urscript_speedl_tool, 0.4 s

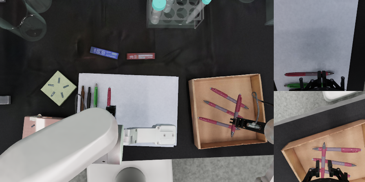R 302 539 -70, 0 100 0, -97 0 23, 19. L -61 554 -66, 0 100 1, -5 1 -100, 3. Camera 594, 2 100 4, 100 -2 0

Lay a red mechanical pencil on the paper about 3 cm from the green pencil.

speedl(in_tool([0.000, 0.000, 0.000, 0.00, 0.00, 0.00]), a=5) # right
rq_move(182) # right
speedl(in_tool([0.001, 0.008, 0.044, 0.00, 0.00, -0.02]), a=5) # left
rq_move(255) # left
